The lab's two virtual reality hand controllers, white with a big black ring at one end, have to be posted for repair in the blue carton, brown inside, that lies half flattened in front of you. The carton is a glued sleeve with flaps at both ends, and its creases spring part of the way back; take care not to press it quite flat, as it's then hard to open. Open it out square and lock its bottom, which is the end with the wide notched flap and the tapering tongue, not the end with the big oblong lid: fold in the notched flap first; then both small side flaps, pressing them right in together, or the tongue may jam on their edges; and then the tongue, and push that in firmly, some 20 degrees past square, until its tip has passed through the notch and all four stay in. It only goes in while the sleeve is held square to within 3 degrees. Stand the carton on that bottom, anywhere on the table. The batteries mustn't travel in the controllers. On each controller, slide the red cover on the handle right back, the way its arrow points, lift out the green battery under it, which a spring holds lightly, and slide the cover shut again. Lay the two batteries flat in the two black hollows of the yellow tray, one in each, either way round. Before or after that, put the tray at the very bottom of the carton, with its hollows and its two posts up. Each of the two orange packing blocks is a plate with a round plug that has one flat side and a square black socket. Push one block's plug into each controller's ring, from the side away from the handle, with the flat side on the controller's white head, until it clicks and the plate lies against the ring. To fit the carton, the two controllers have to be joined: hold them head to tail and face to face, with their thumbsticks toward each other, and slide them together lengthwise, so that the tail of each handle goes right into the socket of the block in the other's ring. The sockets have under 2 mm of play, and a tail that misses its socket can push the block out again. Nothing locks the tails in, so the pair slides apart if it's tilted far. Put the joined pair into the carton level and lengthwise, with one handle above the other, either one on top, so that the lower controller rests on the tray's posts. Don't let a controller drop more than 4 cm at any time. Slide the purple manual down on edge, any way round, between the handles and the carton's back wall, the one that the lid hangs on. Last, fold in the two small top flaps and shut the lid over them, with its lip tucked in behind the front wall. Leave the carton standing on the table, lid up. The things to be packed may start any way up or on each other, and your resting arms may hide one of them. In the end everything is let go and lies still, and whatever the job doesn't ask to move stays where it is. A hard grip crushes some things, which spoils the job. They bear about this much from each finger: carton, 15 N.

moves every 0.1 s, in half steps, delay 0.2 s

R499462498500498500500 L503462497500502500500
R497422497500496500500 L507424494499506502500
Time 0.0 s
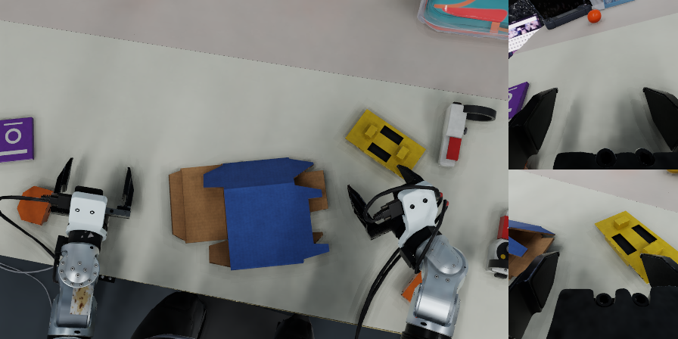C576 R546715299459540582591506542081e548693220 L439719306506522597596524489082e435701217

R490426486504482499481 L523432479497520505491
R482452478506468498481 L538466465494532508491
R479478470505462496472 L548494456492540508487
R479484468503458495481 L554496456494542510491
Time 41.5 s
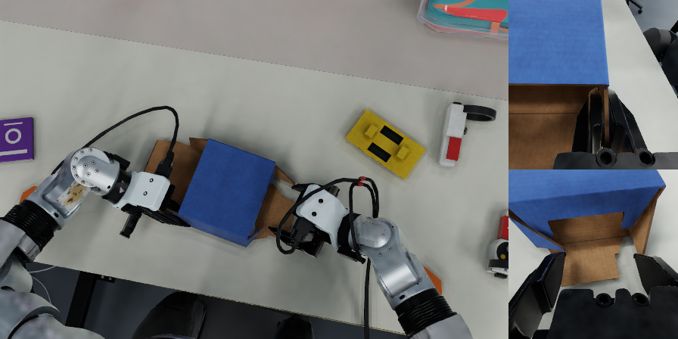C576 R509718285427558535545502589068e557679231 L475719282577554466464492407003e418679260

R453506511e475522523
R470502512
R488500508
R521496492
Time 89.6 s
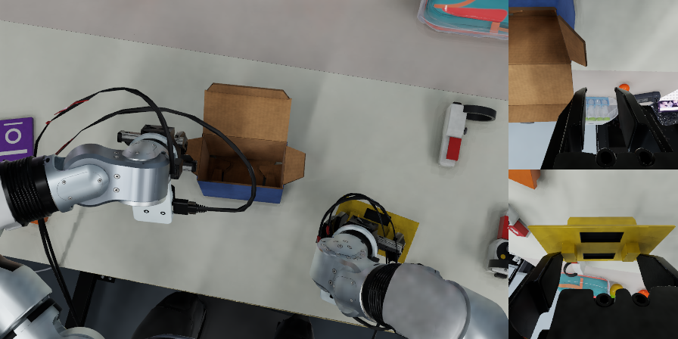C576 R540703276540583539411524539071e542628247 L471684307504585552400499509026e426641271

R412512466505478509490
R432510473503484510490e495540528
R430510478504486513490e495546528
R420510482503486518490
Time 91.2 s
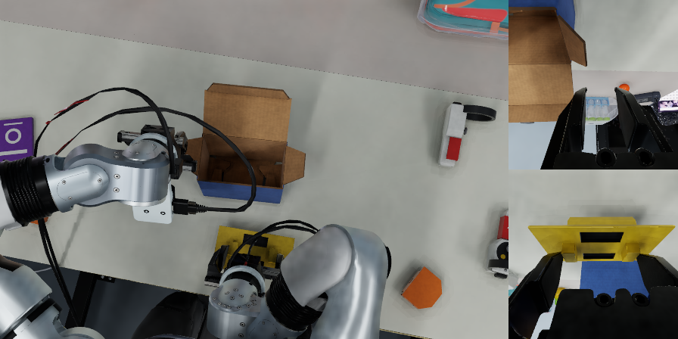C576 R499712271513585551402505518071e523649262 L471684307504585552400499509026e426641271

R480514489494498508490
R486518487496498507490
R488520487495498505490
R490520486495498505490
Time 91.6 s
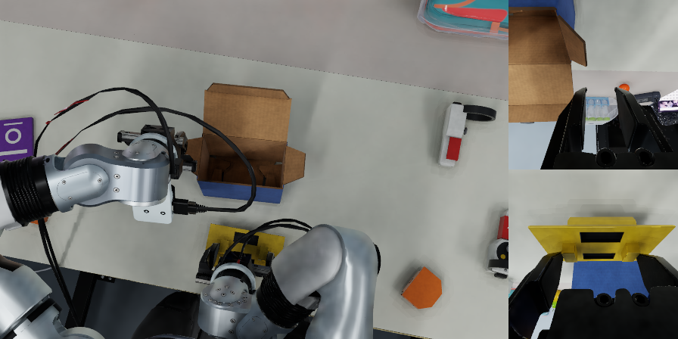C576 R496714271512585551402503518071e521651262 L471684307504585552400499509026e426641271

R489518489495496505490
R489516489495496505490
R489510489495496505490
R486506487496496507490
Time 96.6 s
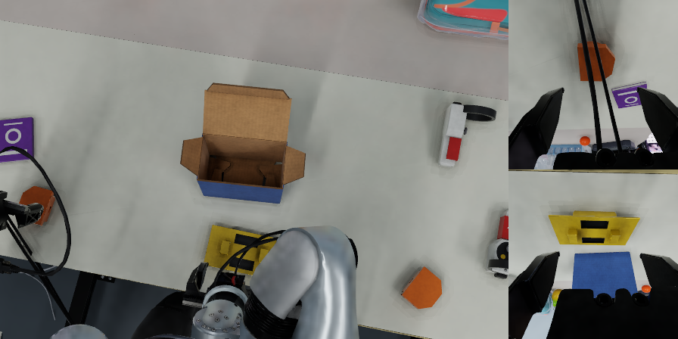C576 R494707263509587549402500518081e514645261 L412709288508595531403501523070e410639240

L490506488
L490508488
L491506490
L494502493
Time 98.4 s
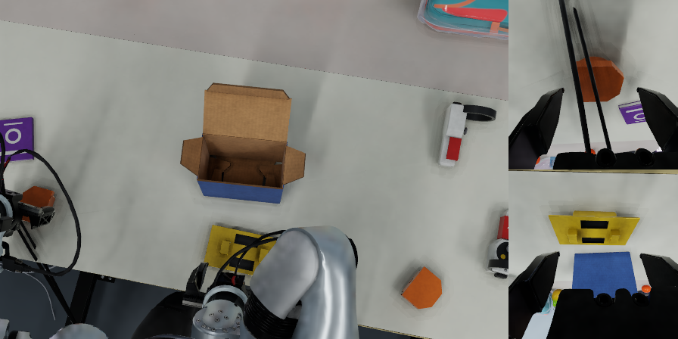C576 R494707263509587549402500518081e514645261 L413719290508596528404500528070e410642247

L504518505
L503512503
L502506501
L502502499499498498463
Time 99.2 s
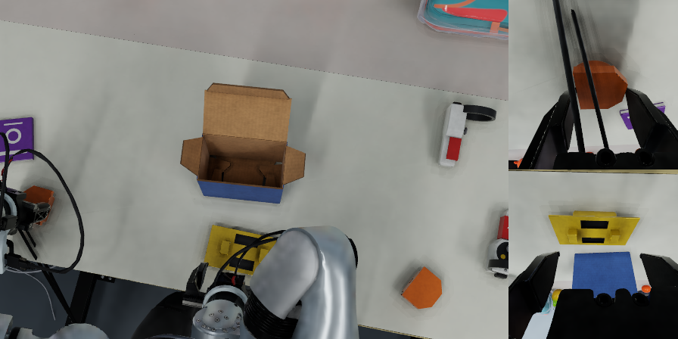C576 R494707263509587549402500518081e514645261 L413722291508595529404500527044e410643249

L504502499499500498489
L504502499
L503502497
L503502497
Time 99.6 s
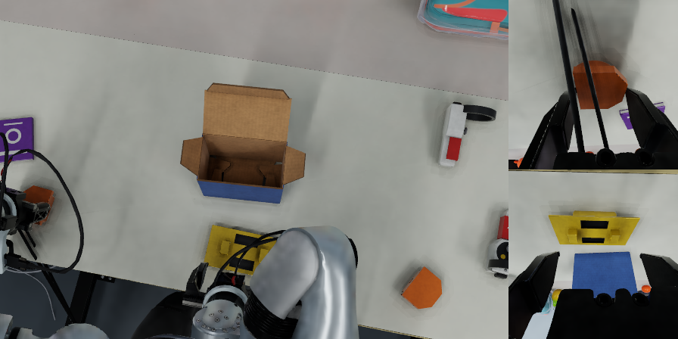C576 R494707263509587549402500518081e521648260 L413722291508595529404500527044e410643248

L504502499
L504502499
L503502497
L503502497
L503502497
R519494507498494515500 L513476496496496493490
R535490513498488530500 L525448493492494486490
R543486513500480539500 L547450491486490473490
R530478512509468539500 L561468489482488465490
R524460527520466536500e634520361 L569482487479486460490
R515458523519466538500e580456385 L570482491481484460490
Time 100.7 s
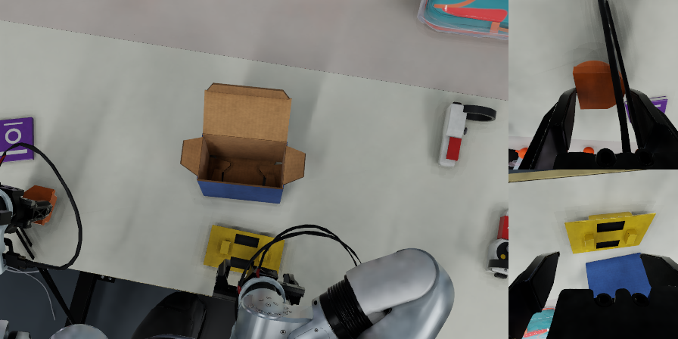C576 R503709264494590542404483521081e545657253 L417716289516596523403511522044e410642246

R512474505508472543500 L570482491481484460490
R516482506506478544500 L571480493483484459490
R518486505506480544500 L571478493483482459490
R521486507508482543500 L573478492483482459490
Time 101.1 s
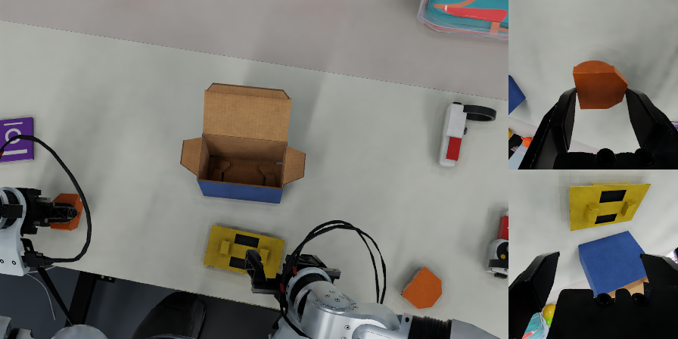C576 R509704269467581549408460504081e563655230 L429714286535593513407534510044e411642249

R525486508509484541500 L572480491480484458490
R528486511513486540500 L572482489480484458490
R530486512514486537500 L570482489480482458490
R532486512516488537500 L570480489480482458490
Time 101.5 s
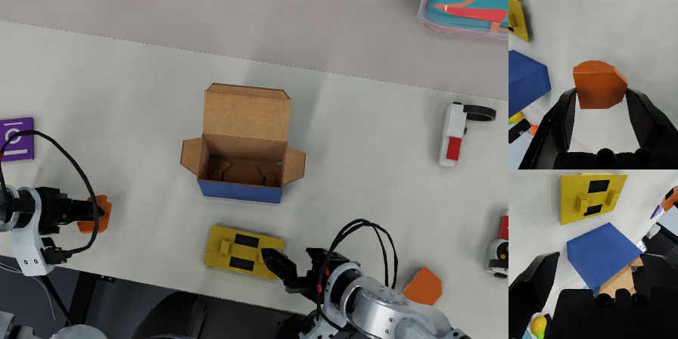C576 R513701270439563548425434491081e565650219 L442711284557582507418557494044e411643251

R534486511518490536500 L572478491480482458490
R536488511520490534500 L572478491480482458490
R534488511524490533500 L573478488480482456490
R532488512527490532500 L573478488480484456490
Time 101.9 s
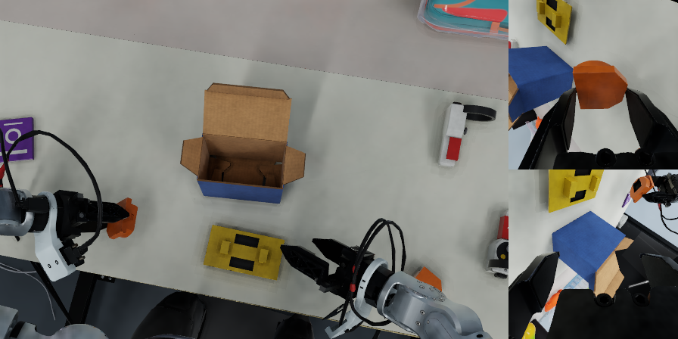C576 R517699272423541548444420478081e565652218 L452709282573568505435572478044e412645254

R530486510528490527500 L572478489480484458490
R528486511532488524500 L570476491480482458490
R521484509532482518496 L570476491480482458490
R516486506532480512500 L570476491480482458490
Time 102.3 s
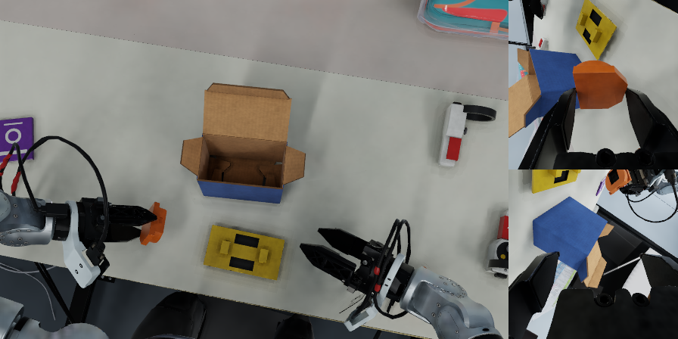C576 R520697274414519547461416463081e566656219 L463707280586552505453581465044e413648257

R492488500515476500500 L568476490480482458490
R469492494499474490500 L568476490478482458490
R444500486480478487500 L564476491479482460490
R434510479470484488500 L558476492481484462490e508542512
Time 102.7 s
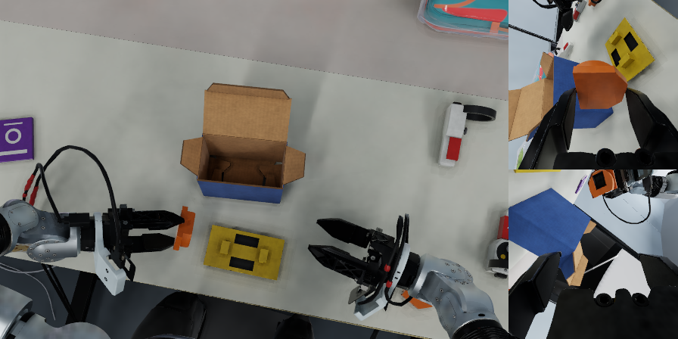C576 R520694275407508536473420447078e565660223 L475705277595531509477584451044e414652261

R445512480473490491500 L545480496486486471490e504534505
R470504490482498497500 L546474500490488470490
R491500496492502500500 L548468501491490469490
L545476496488490472490
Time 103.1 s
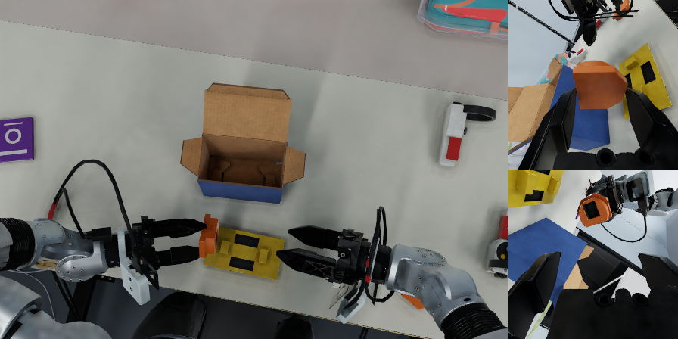C576 R510695272405519524472416455078e564658227 L483704275598514515498580439044e416660264

R503498503 L527482499493492481490
R503498503 L522482498494494485490
R503498503 L522482496494494485490
R503498503 L524482496493494483490
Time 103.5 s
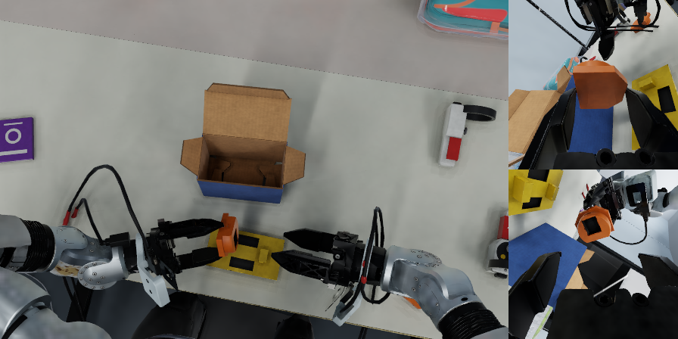C576 R509696271405519524472415456078e564658227 L490702275598503520511576436044e418665266

L522484496494496485490
L520484497494496485490
L520484497494496485490
L518484497494496485490
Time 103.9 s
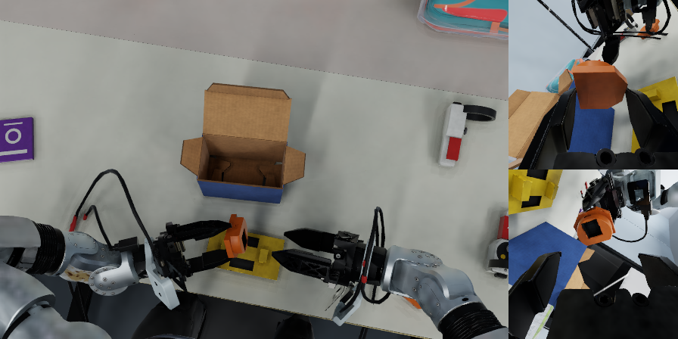C576 R509695272405519525472414457078e564658227 L493701274597497523518573434044e420668267

L514486498497498488490
L508488498498498494490
L504490499
L504488499
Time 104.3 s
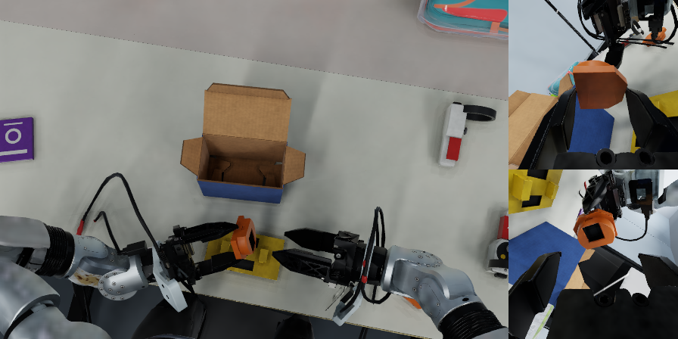C576 R509695272405519525472414457078e564658227 L495700274597492525523570433044e421671268

L503488497
L501488498
L502490499
L502494499
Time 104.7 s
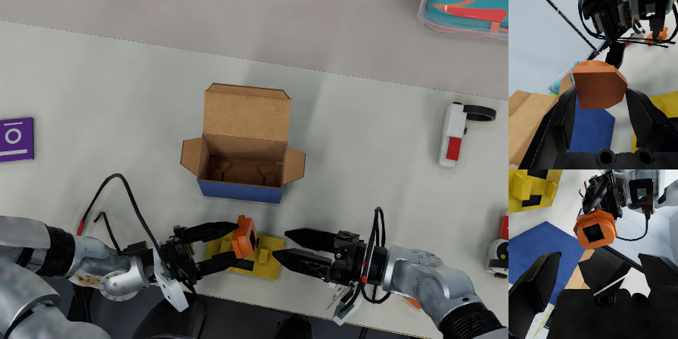C576 R509695272405519525472414457078e564658227 L495700274596492525523570433044e421671268

L502494499
hold
hold
hold
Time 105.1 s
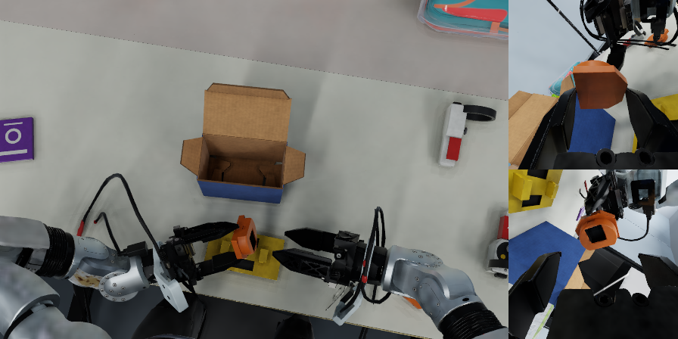C576 R510695272405519525472414457078e564658227 L496699274596491525524570432044e421670268

hold
R483502505501500502500
R467504507499500504500
R461504509
R464502506
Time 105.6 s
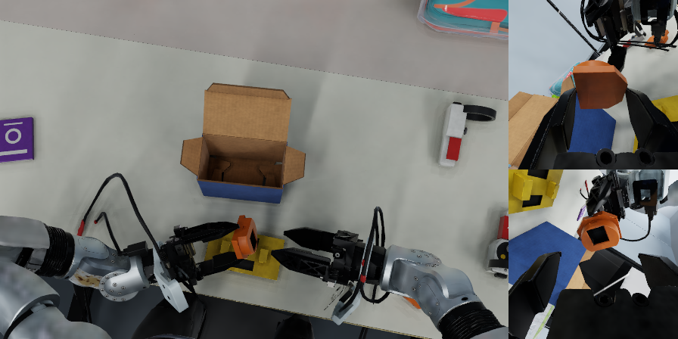C576 R508696272405519525471414457078e564659227 L496699274596491525524570432044e421670268

R471502506
R474500505
R480498503
R482498503
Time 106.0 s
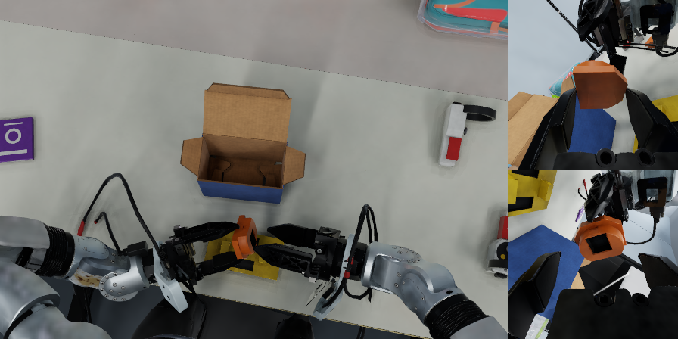C576 R503697274405518525472414458078e563661230 L496699274596491525524570432044e421670268

R480498503
R478498502
R480496501
R486496502
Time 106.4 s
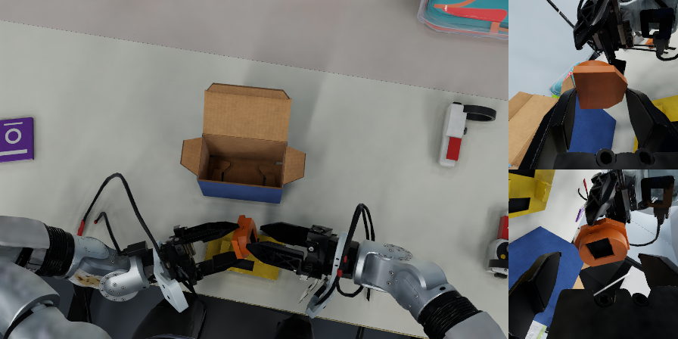C576 R501698274405518526472414458078e563663231 L496699274596491525524570432044e421670268

R490496501
R492494500501498504461
R494494500501498502461
R494496500501498502476
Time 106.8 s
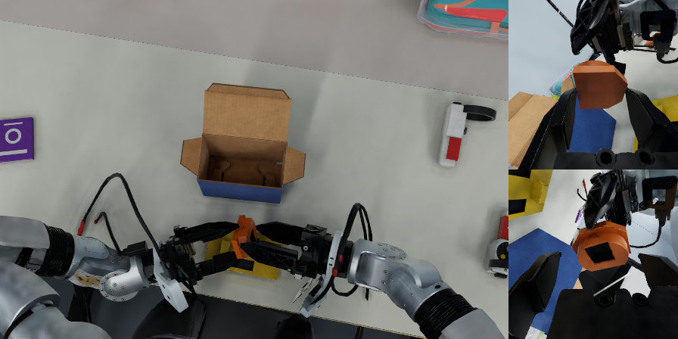C576 R499698274405518525473413458063e562663231 L496699274596491525524570432044e421670268

R496498501500500500489
R496498501500500500490
R498498501500500500490
hold
hold
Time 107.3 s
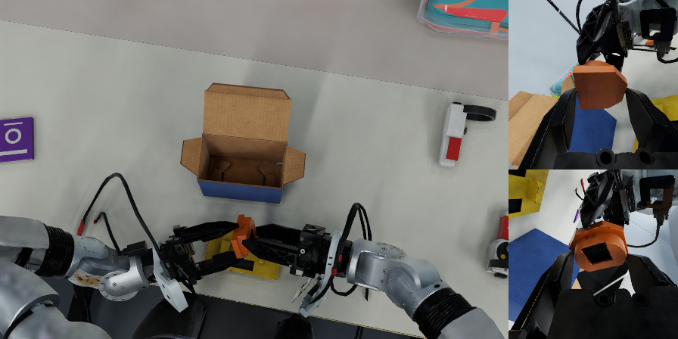C576 R499697275405517525473413458050e562663232 L495699274596491526524570432044e421670268

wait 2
L502502499500502500519
L502500499500502500519
L500502500500500500513
L499504502
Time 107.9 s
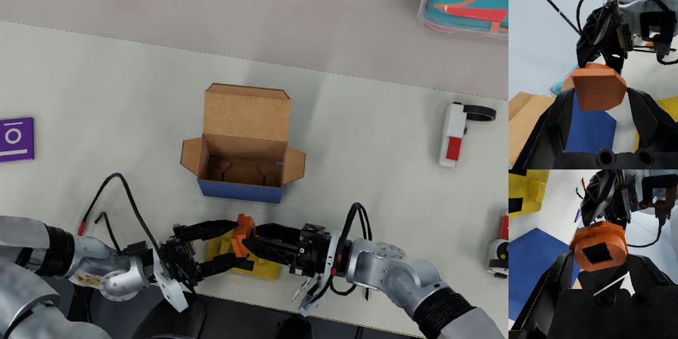C576 R499697275405518526473413458050e562663232 L496698273596490524524569432060e421670268

L497504503
L499504502
L498502501
L469504492
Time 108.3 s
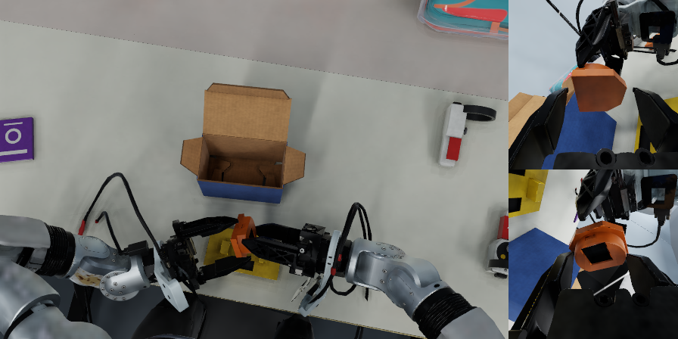C576 R498697275405517525473413458050e562663232 L496699274596491525524570432062e421670267

L442508485
L436508478
R496480499503496495490 L434494487503506495500
R489458499506494490490 L429482499506506492500
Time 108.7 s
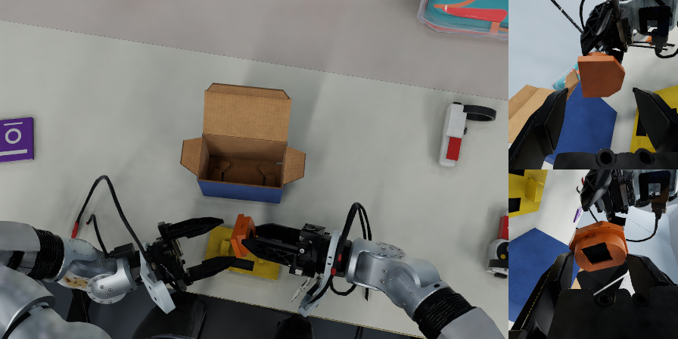C576 R498697275405517525473413458050e562663232 L490699273596491527525570433062e419668266

R489458499503496489490 L438482502506506492500
R485476500504494484490 L442476508504506493500
R480496501506492478490 L440468515505506495500
R480502501506490478490 L441470518503504497500
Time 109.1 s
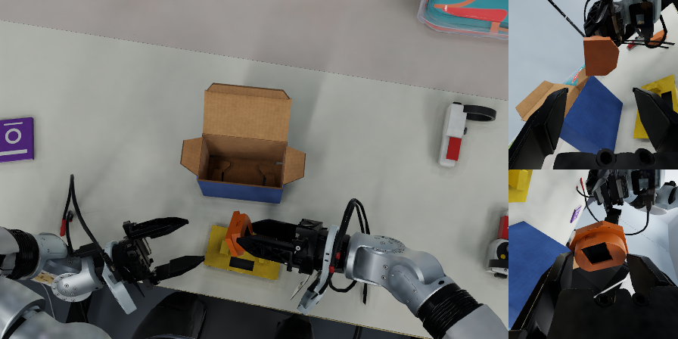C576 R496691275405523522469417454050e562658233 L477696274596484524528571435062e415663263

R479506500508490475490 L441468518
R480510501509490473490 L436466522497502503500
R480510501509490473490 L439468521497502505500
R480514501509490473490 L438470523492500508500
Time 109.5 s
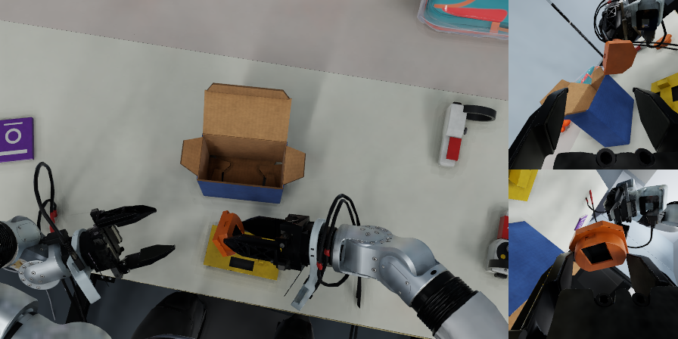C576 R492691275408536517461424448050e561656237 L467689277596482522528571436062e413658261

R482518501509490471490 L434468524489496511500e489474476
R484516502509490473490 L438470525489494513500e489476476
R482522503510490468490 L465480516496496507500
R476526504511488466490 L486488510
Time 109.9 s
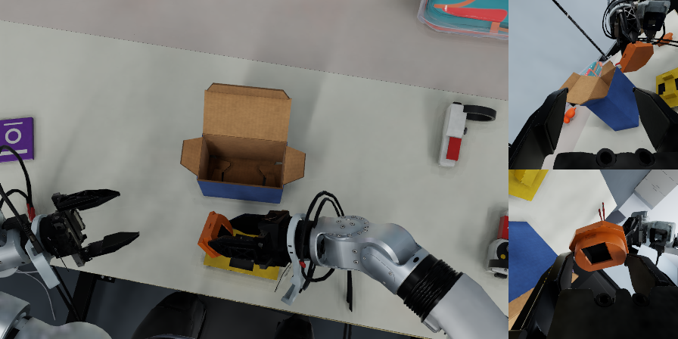C576 R489692275413548513454433441050e558654241 L457685280596487524526569432062e412654258

R474530505512486461490 L493498504
R477532506514486459490 L493502504
R477534508514488459490 L495502504
R477534508512488461490 L495502504
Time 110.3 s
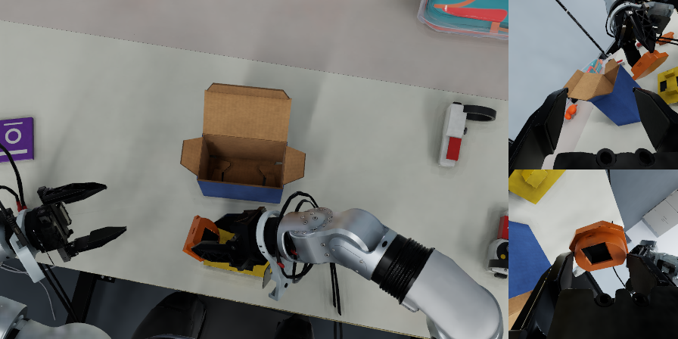C576 R483695274423564509449448431050e552652248 L455683282596488524525568432062e412653257

R478536510512490461490 L496502501
R478538512514490461490 L496500501
R478540512514490459490
R479542514516490458490
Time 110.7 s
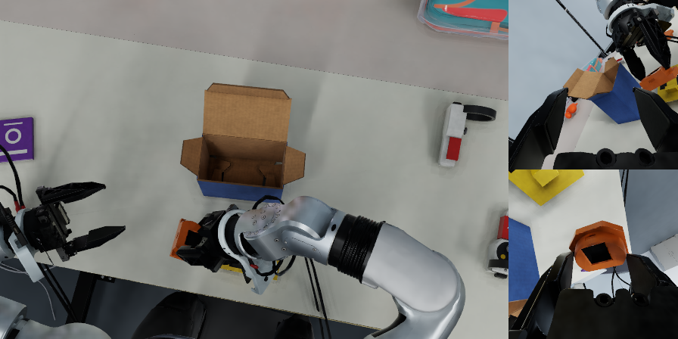C576 R477701274439579507447467422050e541649256 L454683282596489524525569432062e412653257

R480544516516490460490
R480546516514490461490
R492530517510496475490
R499528519509500481490
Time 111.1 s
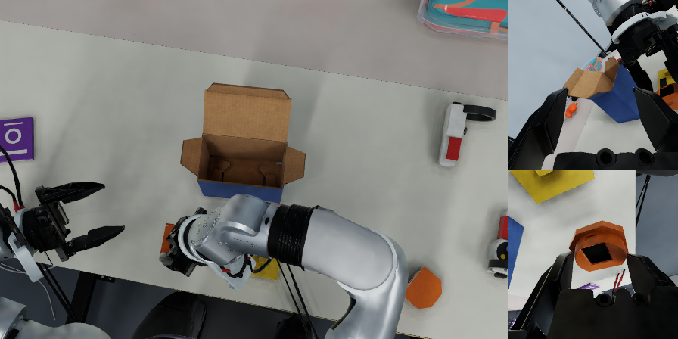C576 R471708274459591509451486414050e527648261 L454683282596490524525569432062e412653257

R500530516508500485490
R495532514508498485490
R499526519509500487490
R503518518508500490490
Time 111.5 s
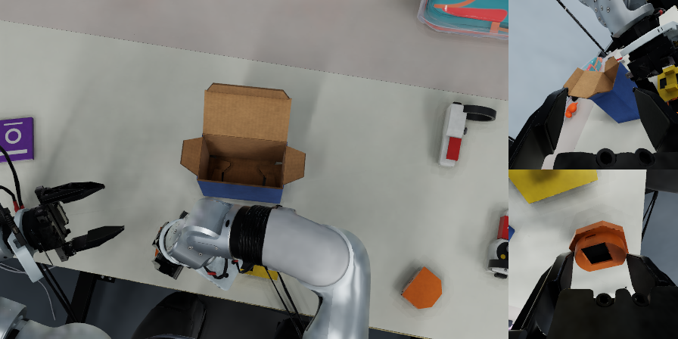C576 R468714274469595510453494412050e518649262 L454683282596490524525569432062e411653257

R505514517507502494490 Le495506491
R506514515505502496490 Le495506491
R506516513 L504492505
R505520511 L504488507506500498500
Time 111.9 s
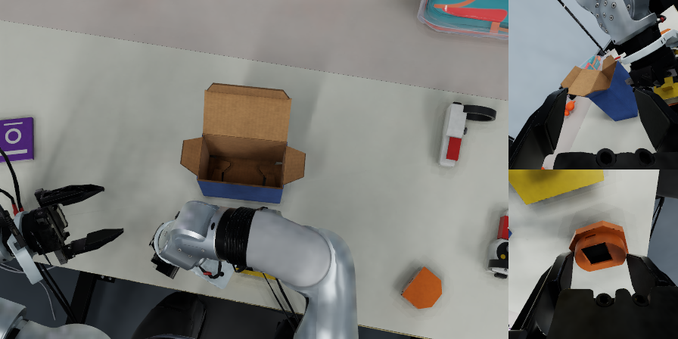C576 R468717275473596511454498411050e514651262 L453684281596492525524567430062e411653256

R503520512
R503514512 L499504498
R503506512
R503504512
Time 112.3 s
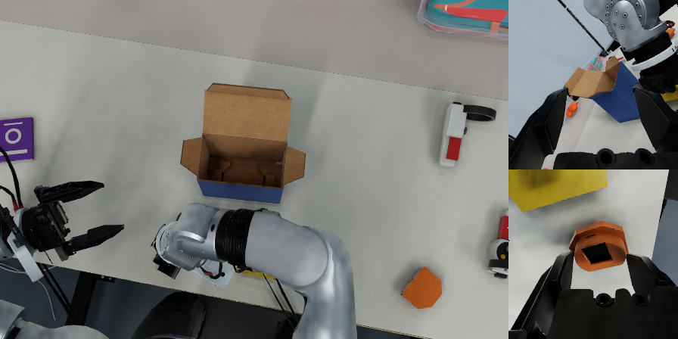C576 R468720275474596512454498411050e514652262 L454683282596490525525569432062e411653256

R503502510504502499520
R503502510504502499520
R505502509504502499512
R504502507
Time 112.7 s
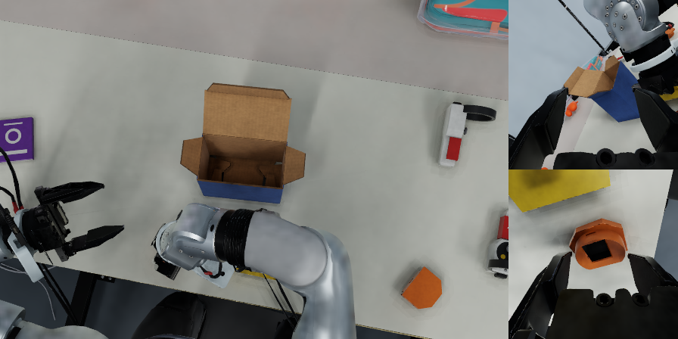C576 R468720275473596512454498411062e514653262 L454683282596490525525569432062e411653256

R504502505
R503502503
hold
hold
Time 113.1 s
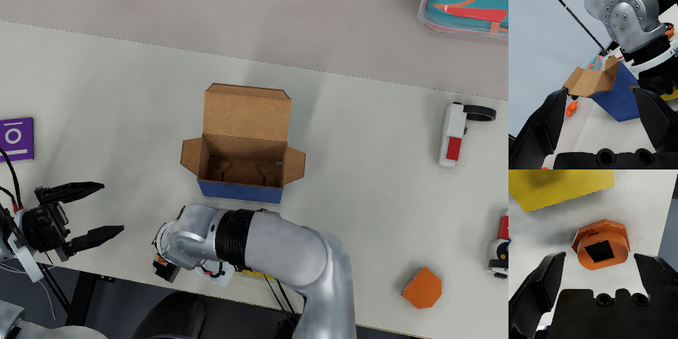C576 R468720276474596513454500411069e514652262 L454683282596490525525569432062e411653256

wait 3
R513458494
R528418488499502502500
R541420483493510512500
R545448475487514522500
R552474484488520530500
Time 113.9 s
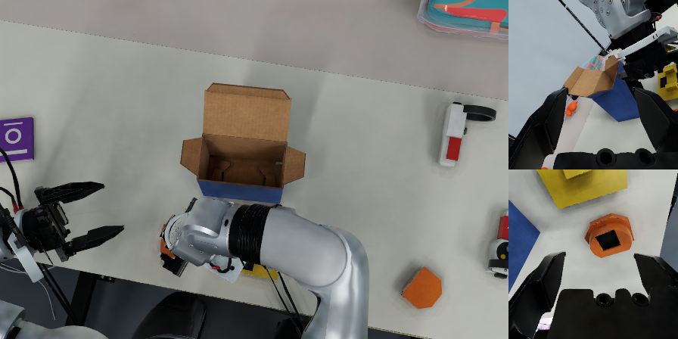C576 R473712278474595517450502413069e520648262 L454683282596490525525569432062e411653256

R553482490488522532500
R550486492489524534500
R548484495493524533500
R545484496493524533500
